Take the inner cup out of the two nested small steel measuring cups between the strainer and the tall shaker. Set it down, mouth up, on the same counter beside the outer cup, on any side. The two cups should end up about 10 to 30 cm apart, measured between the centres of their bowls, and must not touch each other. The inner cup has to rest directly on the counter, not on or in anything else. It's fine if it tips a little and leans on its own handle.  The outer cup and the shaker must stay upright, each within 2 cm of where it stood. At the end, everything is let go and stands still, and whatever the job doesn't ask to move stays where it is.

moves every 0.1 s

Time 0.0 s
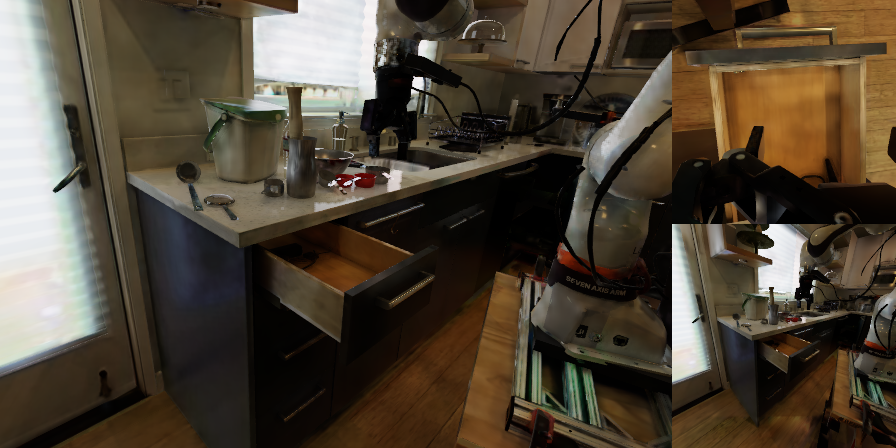C521 R524532431501597475428484433086e624434390

R487502507504505500490
R473503514507510500490
R466504518509513500493
R460504522511515499491
R456504526512516498491
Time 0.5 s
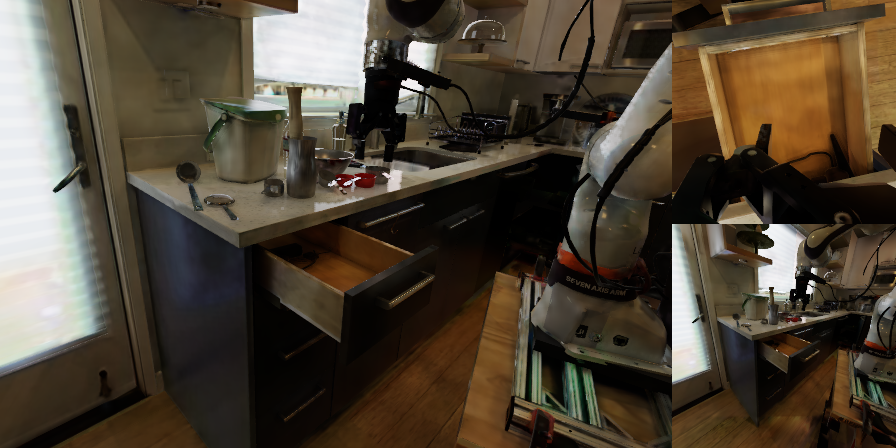C521 R516533435497599483420488441071e620434391

R458503526511515498491
R456503528511516498490
R454503529511517499490
R456502528511516499493
R455503528511516499490
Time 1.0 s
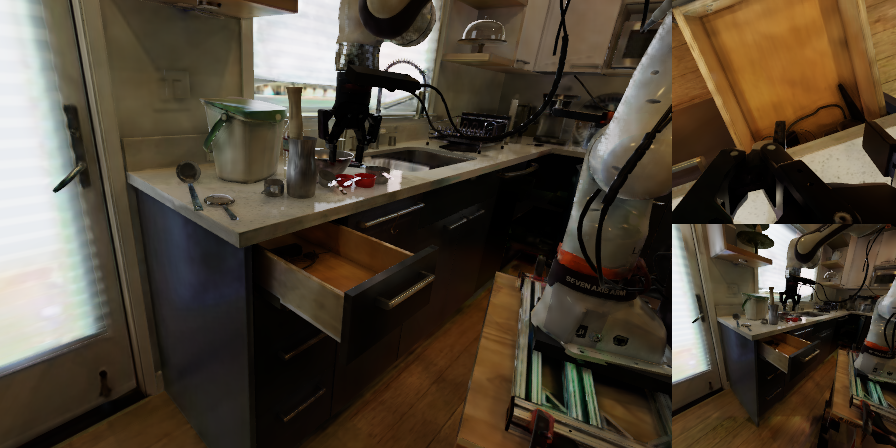C521 R503535442496600496411495455057e610434395

R453503529512517499490
R457503527511516499493
R455503528511517500491
R454503529512518500491
R459502526510516500494
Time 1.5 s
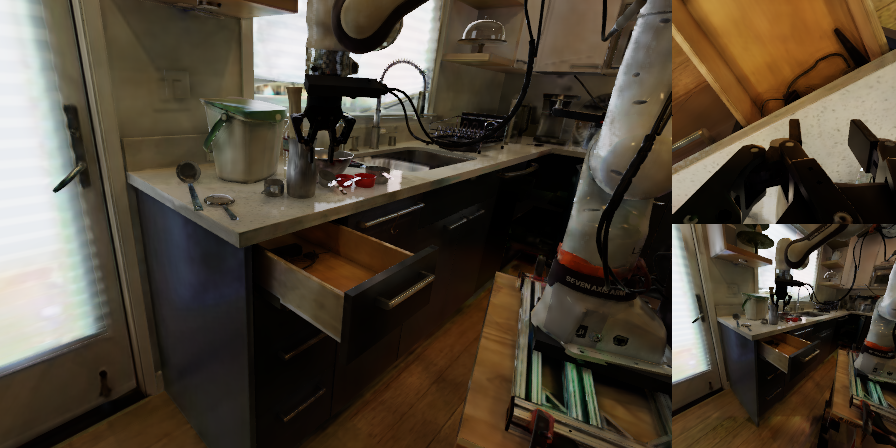C521 R488537451498599512403502475037e597436402

R458503527511517500491
R456504529512519500490
R464502524510515500491
R463504525509515500495
R463503527509516499500
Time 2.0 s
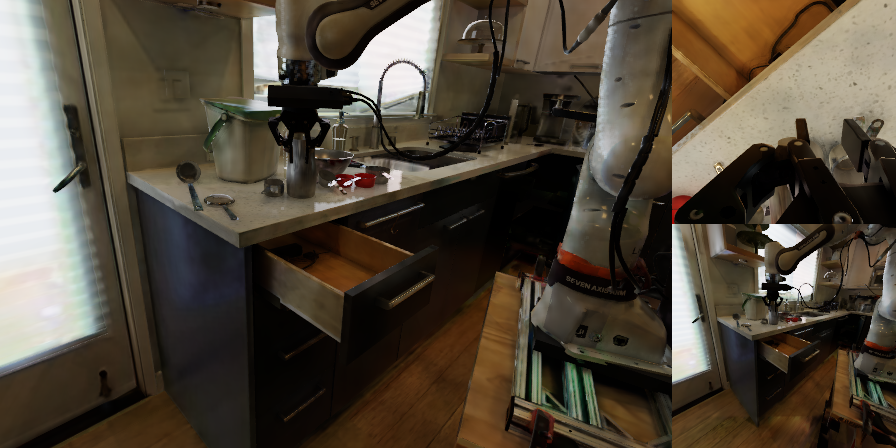C521 R476539459501597525400502494026e585441408

R464502528510515499500
R462504532510516499500
R462506536510516499500
R461507540511517498500
R469505531508512498500
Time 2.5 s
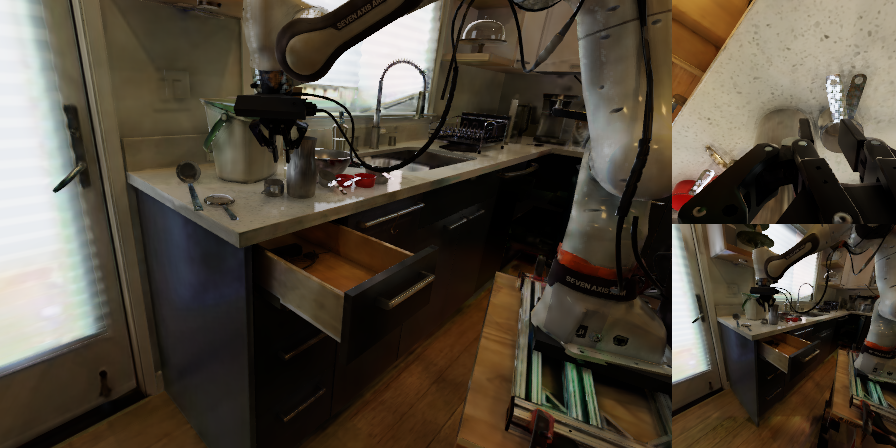C521 R465542470506593536401502512023e572448413

R470506532509513499500
R472505534510514499500
R473504536510515499500
R478502528508512499500
R479502525507510499500
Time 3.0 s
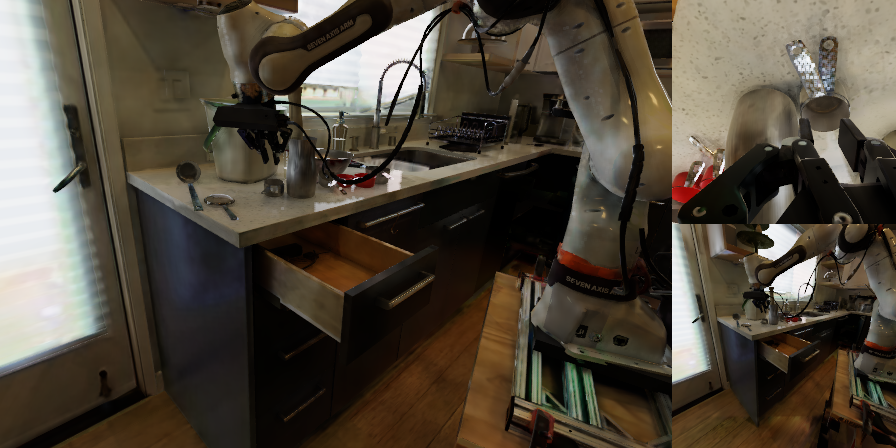C521 R457545480512590542403501526023e561458417

R482500523507509499500
R483499521507509499500
R485499519507508499500
R487499517506507500500
R488499515505506500500
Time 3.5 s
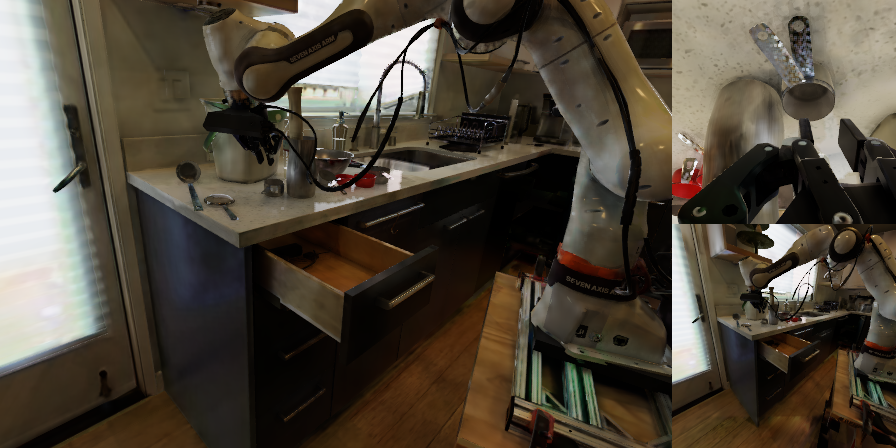C521 R453547486516587546406500534023e554466418

R490498514505506499500
R491497513505506499500
R491497512505505499500
R492497510504504500500
R494497508503503500500
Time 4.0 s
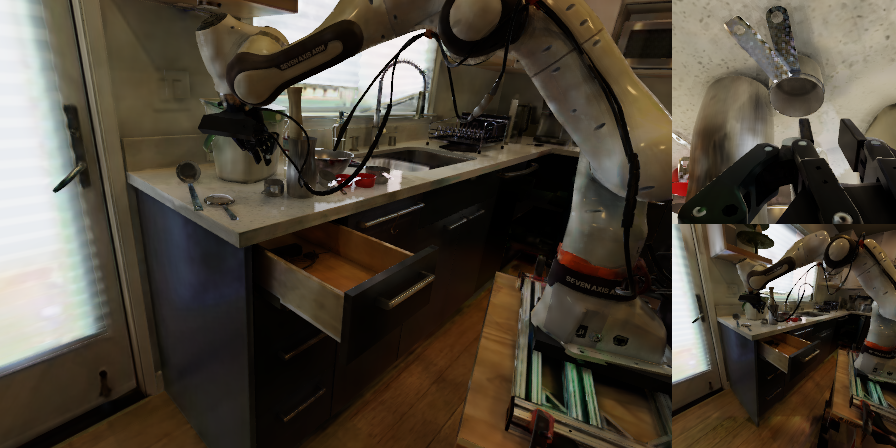C521 R451547489518586548407499537023e551470419

R496496506503503499500
R497495505503503499500
R498495504503502499500
R498495503502502499500
R498496502
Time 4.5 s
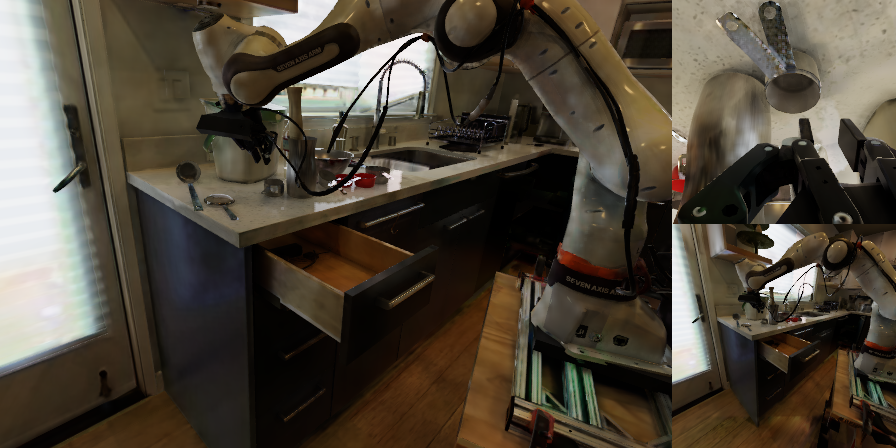C521 R450547490520585549408499539023e550472419

R499497502
R499499502
hold
hold
hold
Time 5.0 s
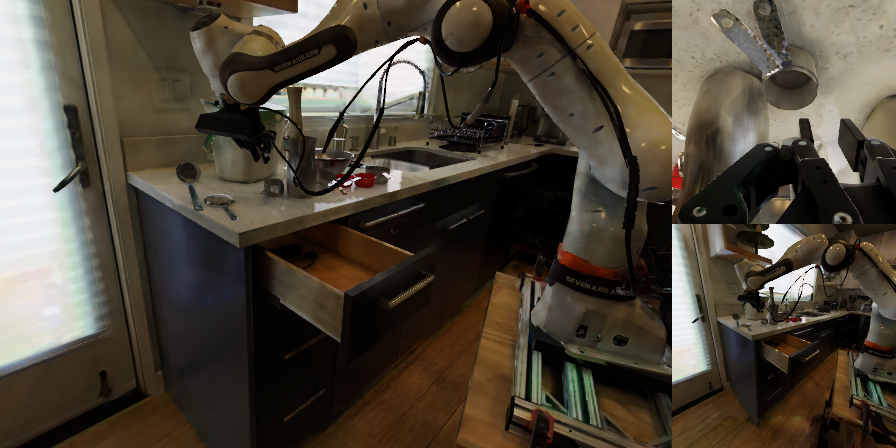C521 R450546491520584550408499540023e549474419

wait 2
R502508505
R504517511
R505524516
R504527518
R502525516
R501521513500498503500
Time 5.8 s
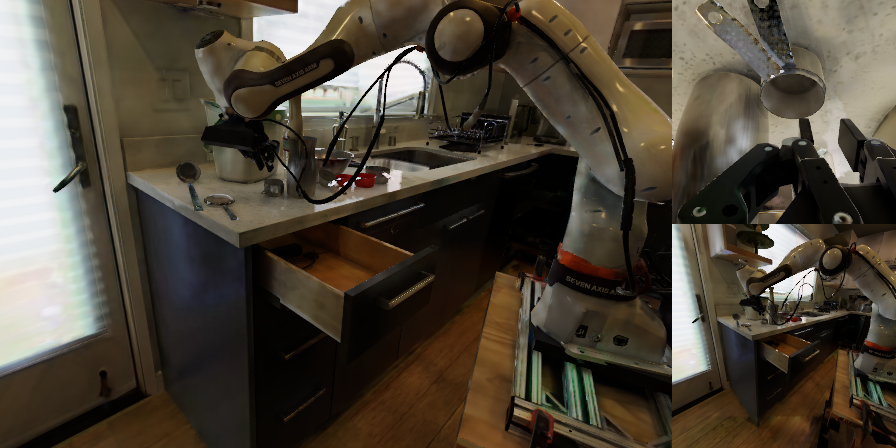C521 R452553495522584550409500541023e548476421

R500517509500498503500
R500514506
R500513503
R500513502
R500513501
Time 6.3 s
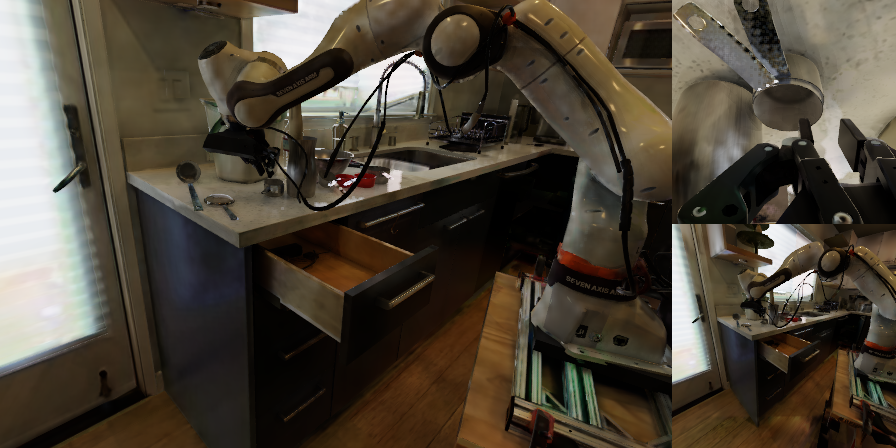C521 R452558497521584550409499540023e547478422

R501512501
R501512501
R501509501
R501507501
R501505501
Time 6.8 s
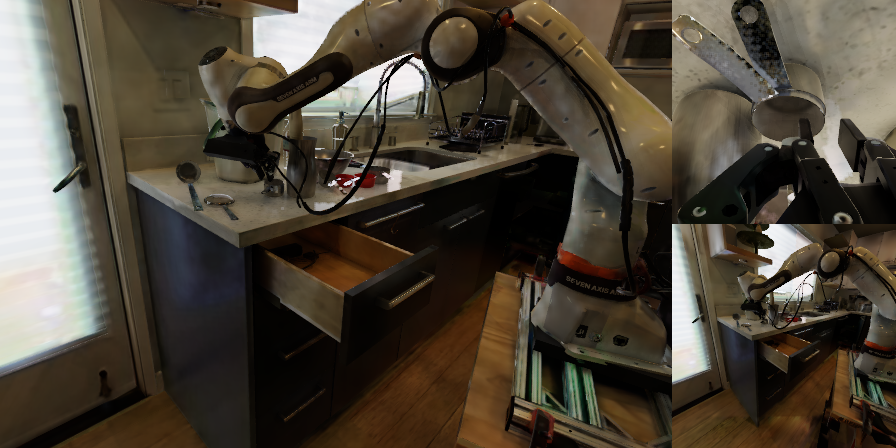C521 R451560497521584550408499540023e547479422

R501504501
R502503501
R502501500
R502498499
R502496498
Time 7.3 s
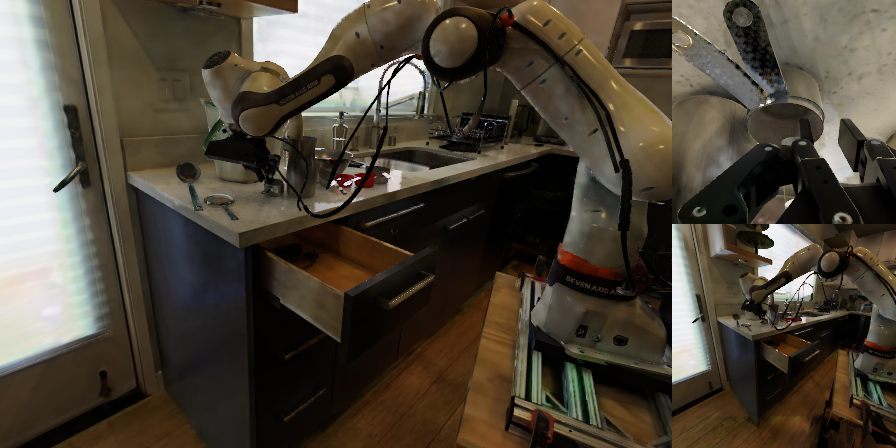C521 R451562498519584550408498539023e547478423

R502496497
R501498498499500500477
R500500498499500500477
R500501498499500500480
R499502499499500500489
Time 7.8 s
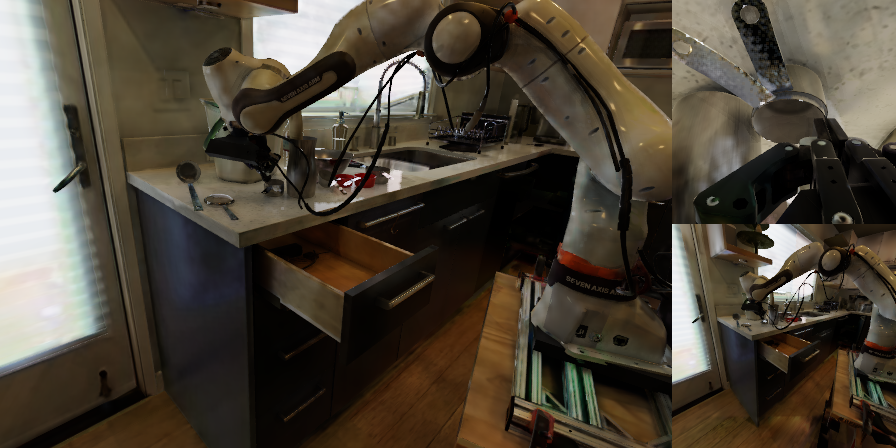C521 R452561498519584550408498539002e548477422

hold
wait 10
R499495500
R499489500
R499483500
R500477500
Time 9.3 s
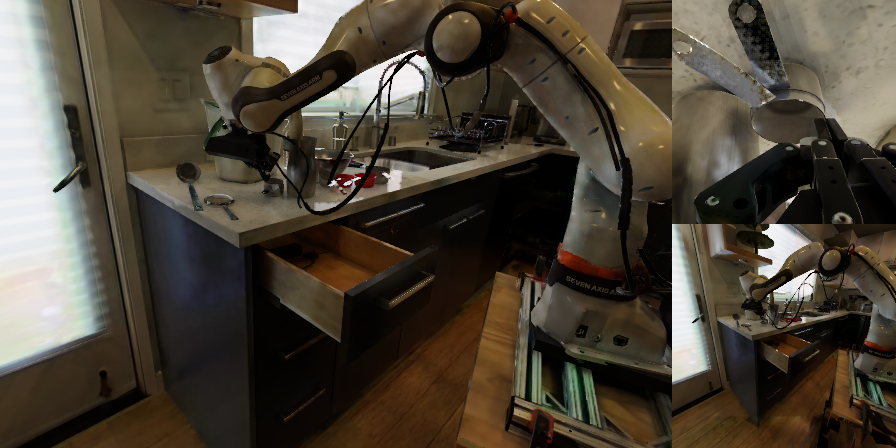C521 R451560498519585550408497540002e548477422

R501468500
R502460499
R503467498
R503477498
R503487497
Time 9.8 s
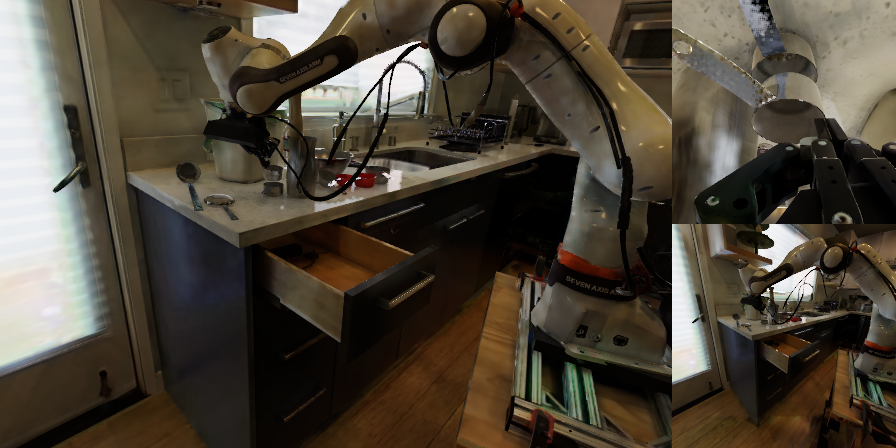C521 R451551498518585550408496540002e549475422

R503493498
R503495498
R503495498
R502494499
R501494499
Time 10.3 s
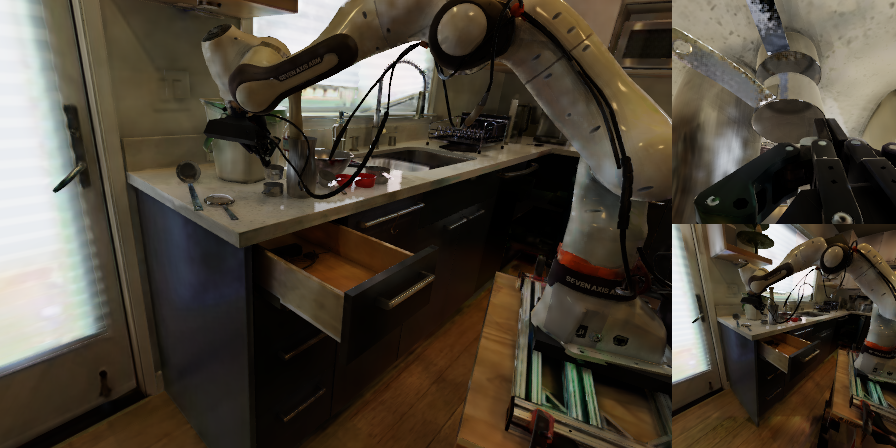C521 R452550498519585549408498540002e549474422

R500495499
R500498499
R500500500
hold
hold
hold
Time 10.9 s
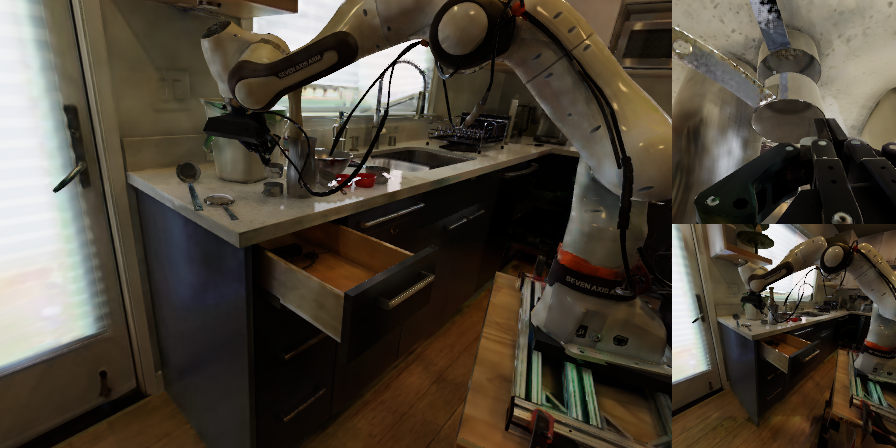C521 R452549497519585549408498539002e549474422

hold
hold
hold
hold
R498500485504502500499
R497500471507505500499
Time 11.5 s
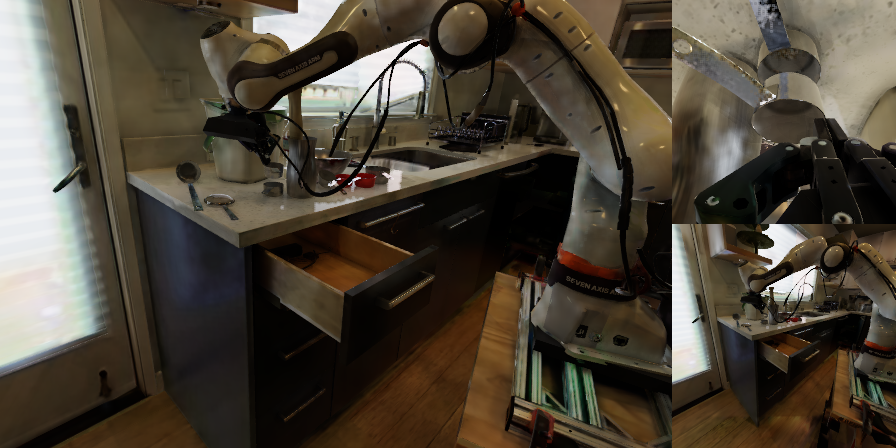C521 R451549497519585550408498539002e549474421

R497499465509506501499
R498498459512507501499
R500496459514508501499
R503495465513507501499
R503495465513507502499
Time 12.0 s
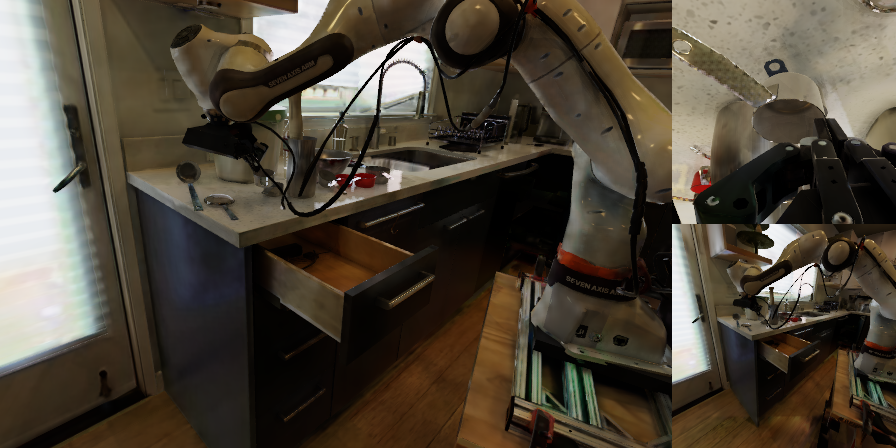C521 R448550481523579556411494545002e547474412

R504495464514508502499
R504495469513507502499
R503501471512507502499
R502506476511506502499
R501509482511505502499
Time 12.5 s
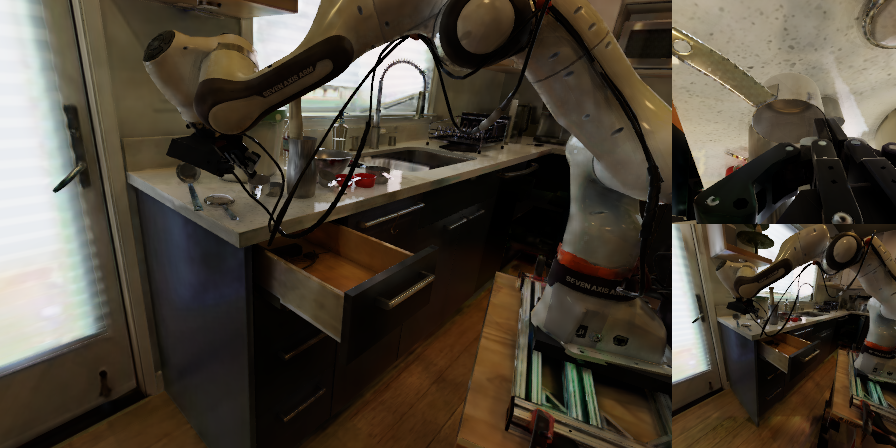C521 R448551465527573563415487551002e545474404

R500509489509504502499
R499512496508503501499
R499512502506502501499
R499511505505501501499
R498510506504501502499
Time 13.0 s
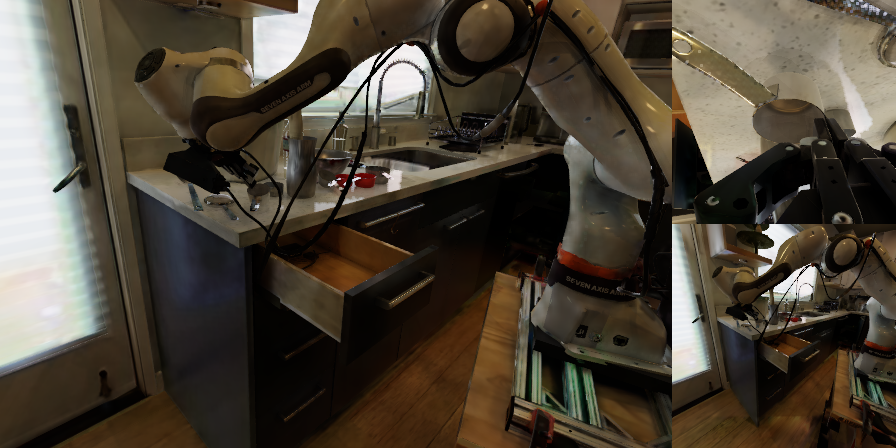C521 R449555462529570565416486553002e544476401

R497509505504500502499
R496509505504500502499
R496510504504500503499
R495510505504500503499
R495507505504499503499
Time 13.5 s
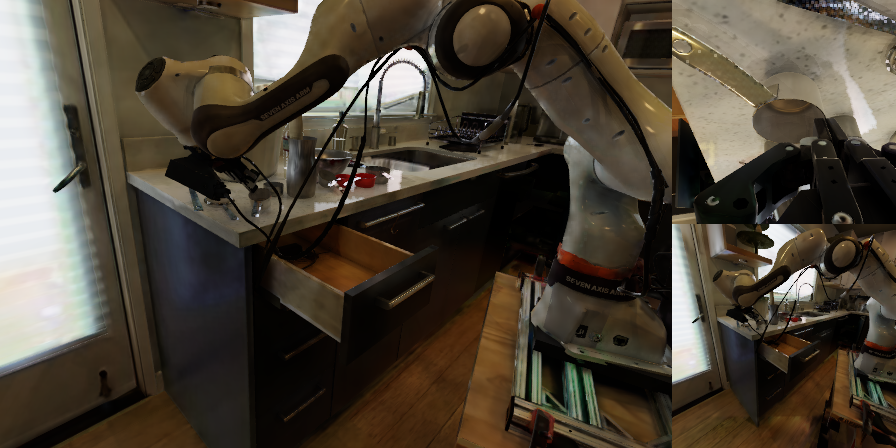C521 R450558462531569565417486554002e543477401

R494505505504499503499
R494503504504499503499
R494502504503499503499
R494502504503499503499
R494502504503499503499
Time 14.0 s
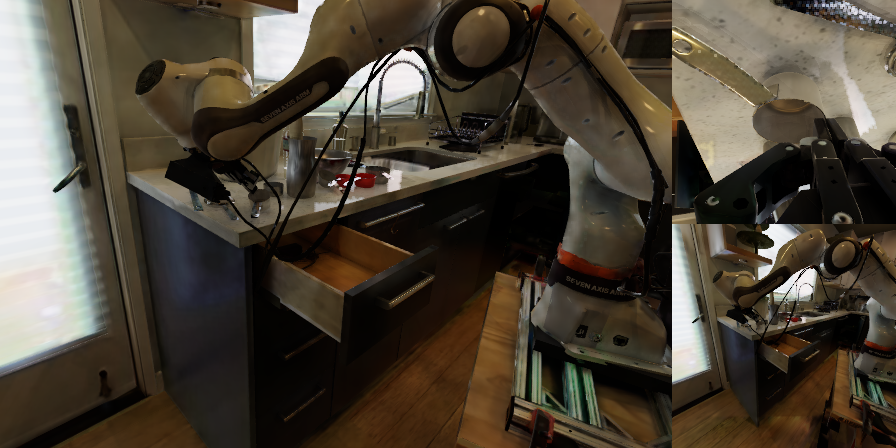C521 R449559462530569566417485554002e543478401

R495502504503499503499
R497502502
R499502501
hold
hold
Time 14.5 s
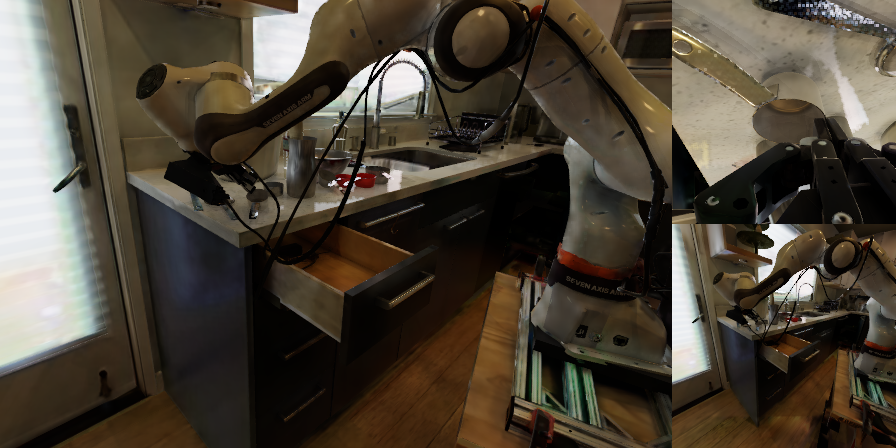C521 R448559463528568568417482552002e543478401

hold
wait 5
R501501499499500500522
R501501499499500500522
R501500499499500500519
R501497501500500499510
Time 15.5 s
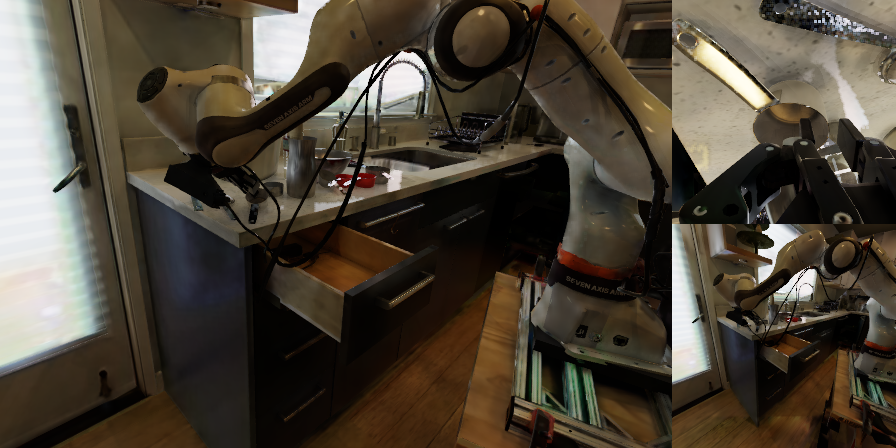C521 R448561463528568568417482552022e543478402

R500495501
R500495501
R500495501
R500496501
R501497501
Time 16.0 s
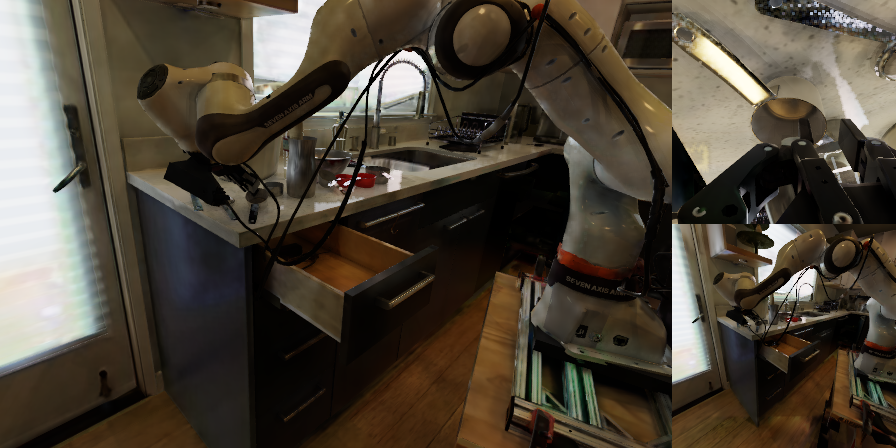C521 R448560463527568568417481552024e543477402

hold
hold
hold
R499492497
R497484495
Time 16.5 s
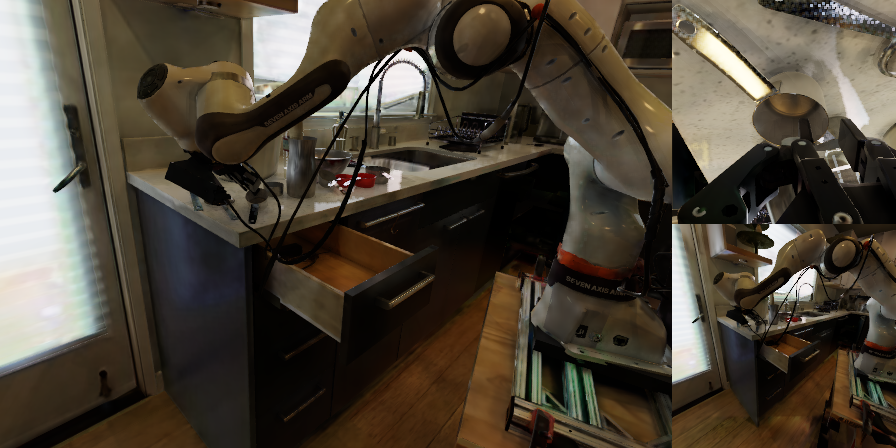C521 R449559463528568568417482552024e543477402

R495472490500500500540
R493462486500500500540
R492454482499500500540
R491451479499500501540
R493466484499500501540
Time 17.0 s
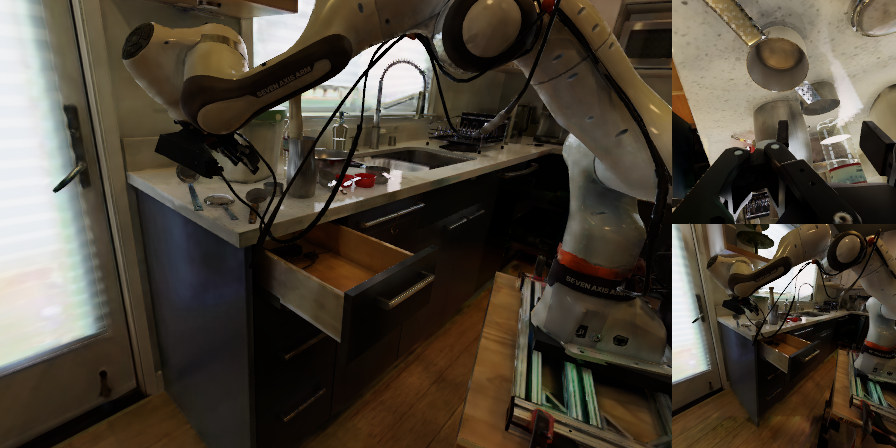C521 R447543459528567569417481552057e544475400

R496483488498500500533
R498498493498501500524
R499505496498501500515
R498506496498501500506
R498506496
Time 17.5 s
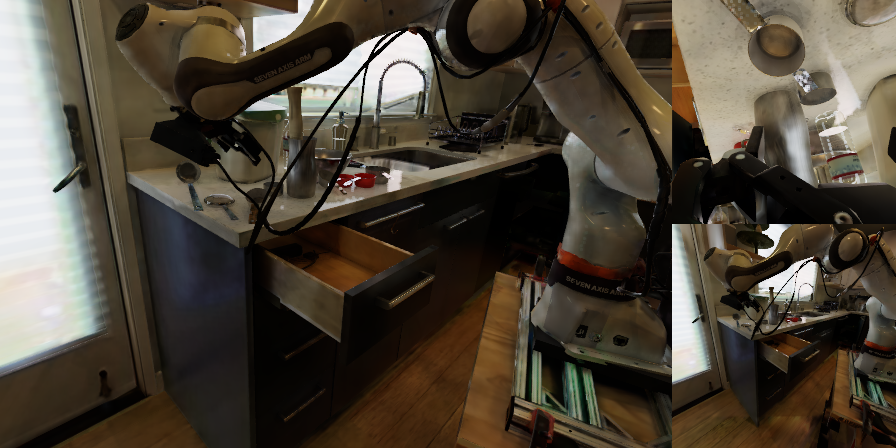C521 R446539457528568568417482552086e545474399

R498505497
R497504499
R497502500
R498501501
hold
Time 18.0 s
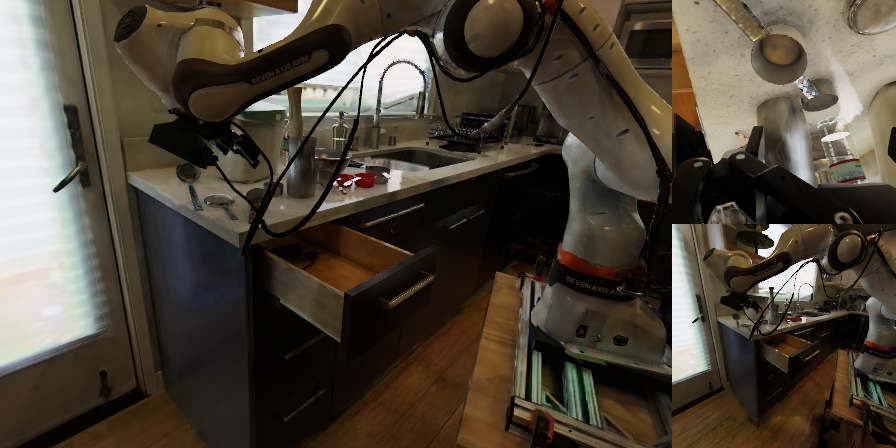C521 R446541457528569567417483553086e544475399

hold
hold
hold
hold
hold
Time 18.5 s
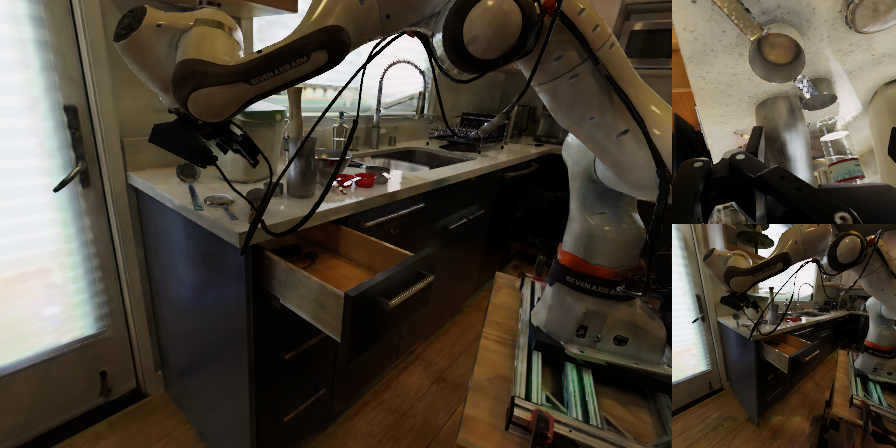C521 R446541457528568567417482553086e544476399

hold
hold
hold
hold
hold
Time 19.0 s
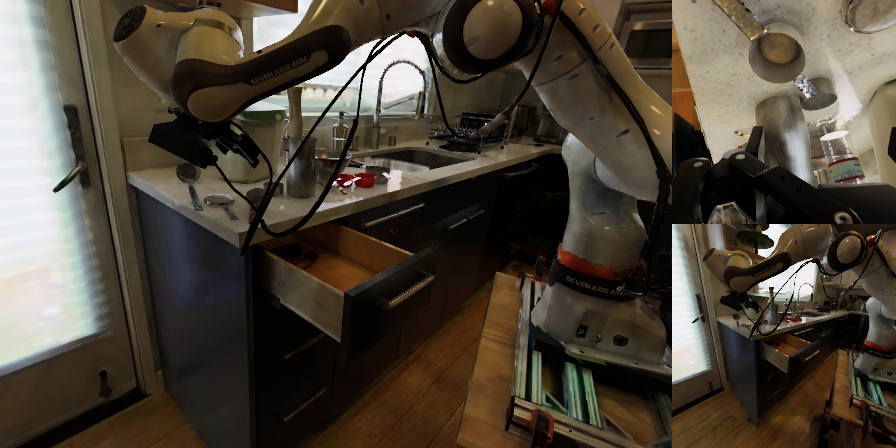C521 R446541457528568567417482553086e544475399

hold
hold
hold
hold
hold
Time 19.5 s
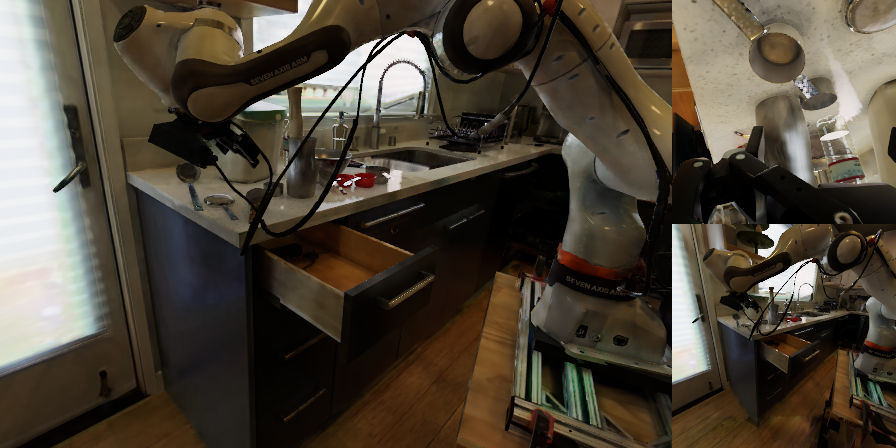C521 R446541457528568567417482553086e544475399

done
